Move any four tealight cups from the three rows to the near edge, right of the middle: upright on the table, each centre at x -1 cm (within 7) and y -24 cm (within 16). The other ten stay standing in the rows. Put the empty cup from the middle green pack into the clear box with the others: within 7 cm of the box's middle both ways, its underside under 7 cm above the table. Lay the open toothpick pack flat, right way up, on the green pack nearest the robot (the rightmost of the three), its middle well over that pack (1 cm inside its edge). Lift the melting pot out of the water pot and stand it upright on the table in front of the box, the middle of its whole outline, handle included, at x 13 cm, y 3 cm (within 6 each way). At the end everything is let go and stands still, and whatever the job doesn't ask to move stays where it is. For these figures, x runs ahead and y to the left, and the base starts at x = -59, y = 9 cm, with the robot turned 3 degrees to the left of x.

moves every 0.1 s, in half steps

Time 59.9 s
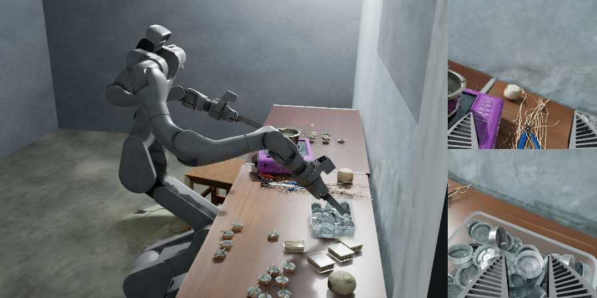C519 R605693632563575521530502405051e470631610 L543652749592535482494468405118e378613766 E500533

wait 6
R488478492
R476458484500502500500
R457470470500508500526
R442492463498510500526
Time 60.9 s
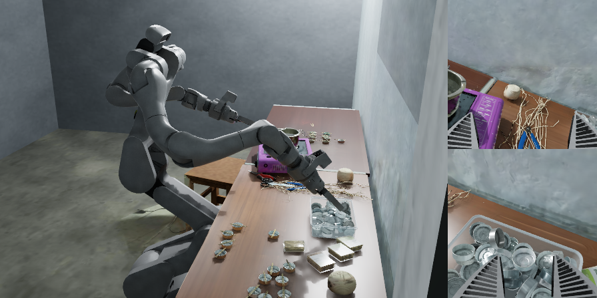C519 R599686628565574519527501404069e466631607 L543652749592535482494468405118e378613766 E500533

R431508463498508502513
R429510463501508504500
R431512461501510504500
R431512463498510502500e434498466
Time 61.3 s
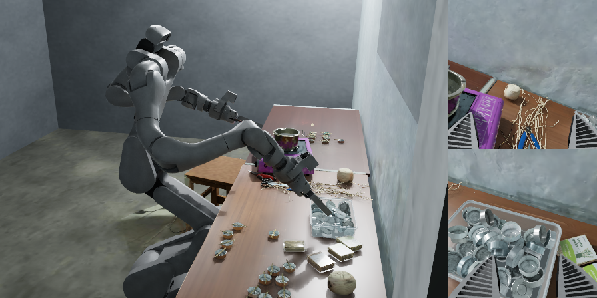C519 R587686621565574515521502402075e454634603 L543652749592535482494468405118e378613766 E500533

R430516465498508502500e429494463
R433510452498510500500
R434512456500510502500
R432524465501508504500
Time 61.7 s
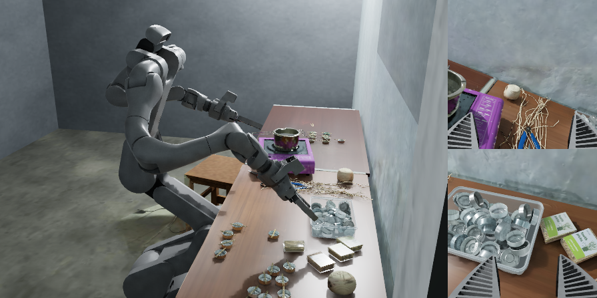C519 R575687612566574511515501401075e440633598 L543652749592535482494468405118e378613766 E500533

R434528464500508502500
R434530466500508502500e425488484
R434534466500510502500e428488488
R440532467500510502500
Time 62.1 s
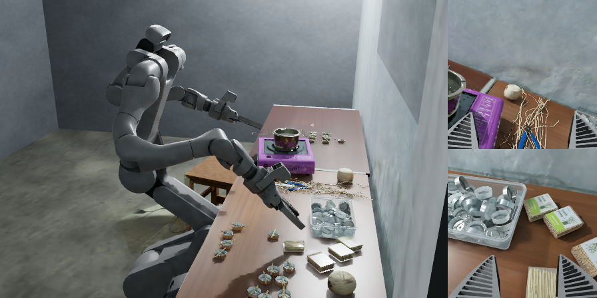C519 R563691604567574506508501400075e427632595 L543652749592535482494468405118e378613766 E500533

R446532476501506504500
R458526482500506502500
R474516491
R480514490
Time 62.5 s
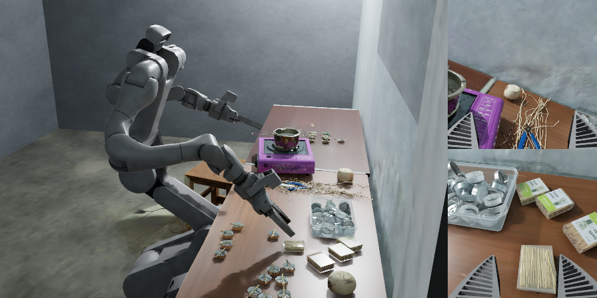C519 R556695601567575504505501400075e419631595 L543652749592535482494468405118e378613766 E500533

R483508487500504500500
R482508489
R484508491
R488506492
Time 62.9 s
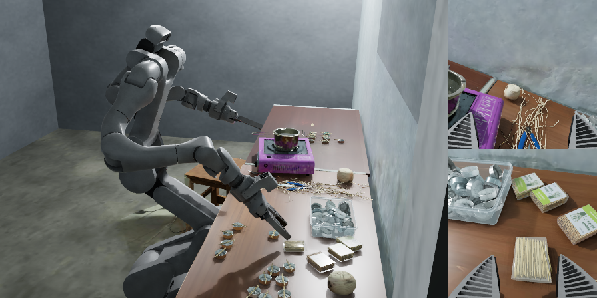C519 R553697599566575503504501400075e415630596 L543652749592535482494468405118e378613766 E500533

R491504494500502500500
R492502491
R492502491
R492502491500502500500
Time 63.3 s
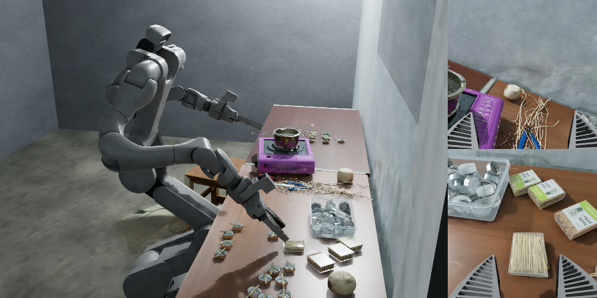C519 R551698598566575503503501400075e414630596 L543652749592535482494468405118e378613766 E500533

R495502495
hold
hold
R502496498
R502496498
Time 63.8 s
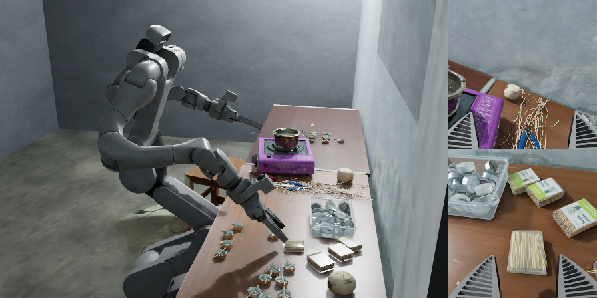C519 R550698597566575503502501400075e414630596 L543652749592535482494468405118e378613766 E500533

hold
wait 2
R526512499
R551524498500502500500
R560530492
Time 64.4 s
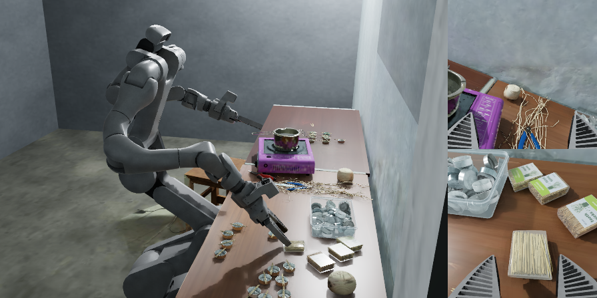C519 R555703598565576503502502400075e418632597 L543652749592535482494468405118e378613766 E500533

R555532489
R534520495
R518510496
R508516498
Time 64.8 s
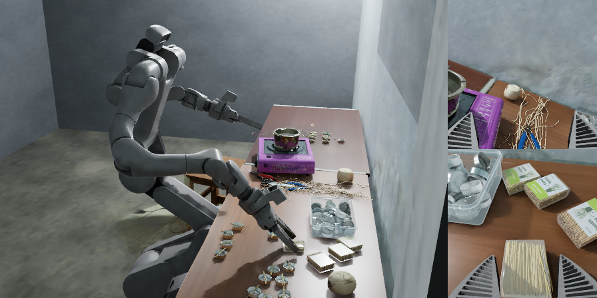C519 R560708597566575502501501400075e422635598 L543652749592535482494468405118e378613766 E500533

R502514502500500500469
R502502502500502500469
R502498502500500500487
R502500502500500500493
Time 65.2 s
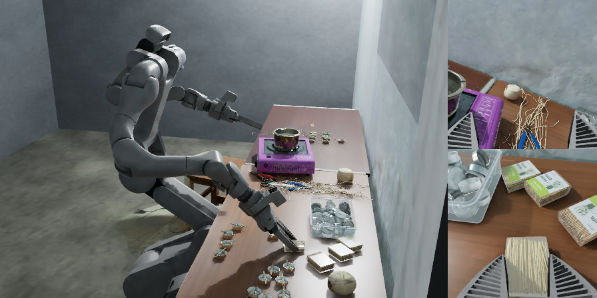C519 R560709597566575501501501400052e423635599 L543652749592535482494468405118e378613766 E500533

R502500502500500500493
R500500500500500500493
R500480500
R500460500
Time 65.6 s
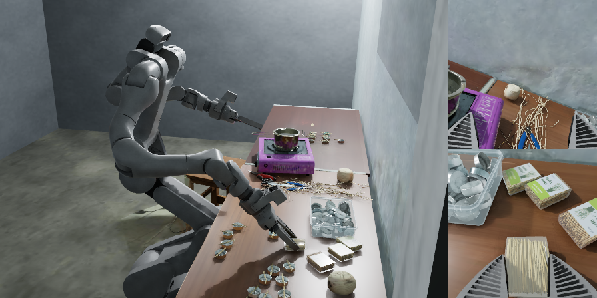C519 R561706597567575502501502400052e423635598 L543652749592535482494468405118e378613766 E500533

R500452498
R496454501
R496474501
R496494501
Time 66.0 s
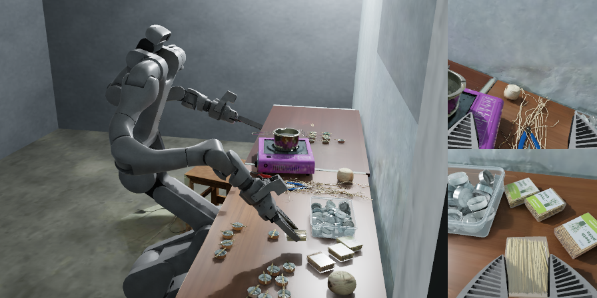C519 R561699597567574501501501400052e424633597 L543652749592535482494468405118e378613766 E500533

hold
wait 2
R515502475
R533502451
R531494459
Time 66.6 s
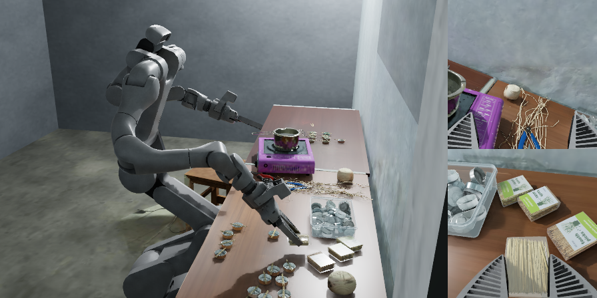C519 R563701593566575502501502400052e426632596 L543652749592535482494468405118e378613766 E500533

R536488458
R541496449
R549490437
R538486454
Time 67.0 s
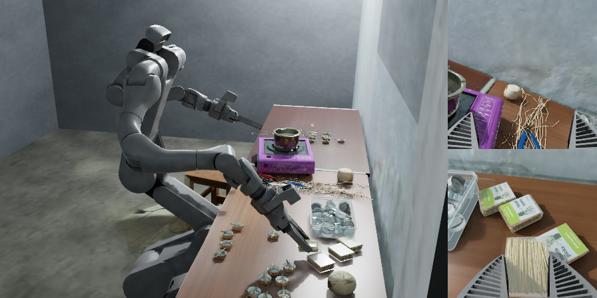C519 R570700583566575502501502400052e434630594 L543652749592535482494468405118e378613766 E500533

R533488463
R530498465
R528496466
R525494473
